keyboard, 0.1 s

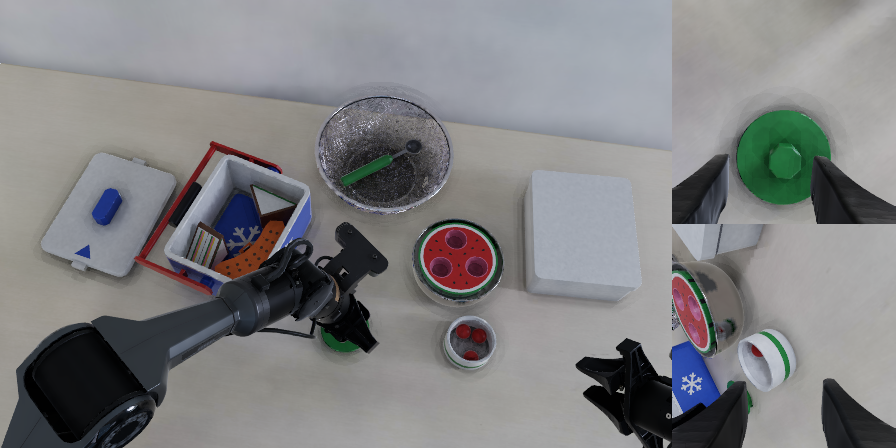R 327 851 220, -49 68 55, 32 72 -62, 40. L 8 887 327, 24 95 21, 68 -1 -73, 45. Camera 963, 0 89 46, 100 0 0

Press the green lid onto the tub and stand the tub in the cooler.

L> f1 s3
